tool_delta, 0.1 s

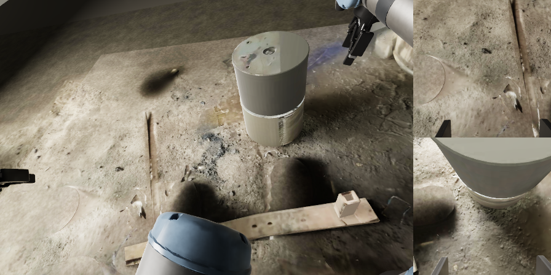R 289 481 616, -27 96 3, 30 6 95, 88. L -577 405 283, -9 88 47, 99 3 14, 88. Camera 848, -19 76 62, 97 24 0

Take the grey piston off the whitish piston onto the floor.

R516517495502502490500
